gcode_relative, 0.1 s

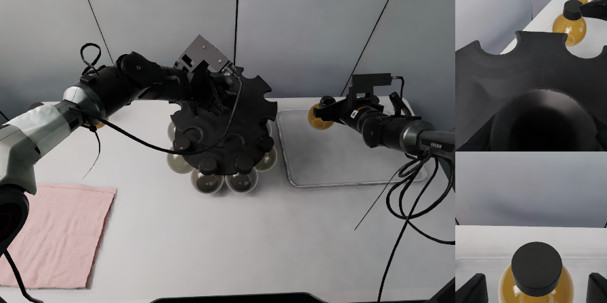R 507 -292 135, 83 4 -56, 5 -100 0, 63. L 439 3 251, 46 -67 -58, -82 -57 1, 45. Camera 1 16 687, 55 -3 -84, -3 -100 2

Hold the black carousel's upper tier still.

T1 G91 G1 X0.0 Y0.0 Z0.0 A0.0 B0.0 C0.0 S64.1
T2 G91 G1 X0.0 Y0.0 Z0.0 A0.1 B-0.1 C0.0 S40.1
